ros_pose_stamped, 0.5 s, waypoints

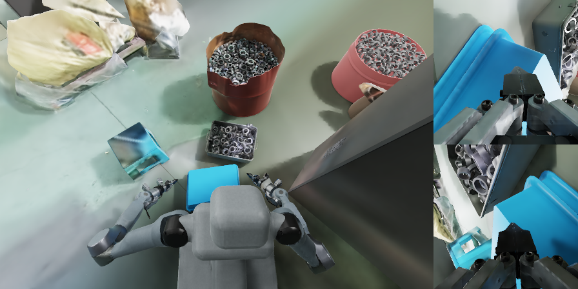R 350 -170 191, 63 55 -55, -52 -24 -82, 0. L 321 339 172, 55 -55 -63, 52 -37 77, 0. Camera -2 55 1550, 40 0 -92, -2 -100 0
right_pose: {position: {x: 0.3501, y: -0.1697, z: 0.1914}, orientation: {x: -0.770, y: 0.428, z: -0.161, w: 0.445}}
right_gripper: {position: 0.0000}
left_pose: {position: {x: 0.3208, y: 0.3392, z: 0.1725}, orientation: {x: 0.816, y: 0.389, z: 0.142, w: 0.403}}
left_gripper: {position: 0.0000}

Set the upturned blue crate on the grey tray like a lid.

right_pose: {position: {x: 0.3134, y: -0.1485, z: 0.1093}, orientation: {x: -0.752, y: 0.413, z: -0.216, w: 0.466}}
left_pose: {position: {x: 0.2791, y: 0.3106, z: 0.1108}, orientation: {x: 0.735, y: 0.578, z: 0.048, w: 0.350}}
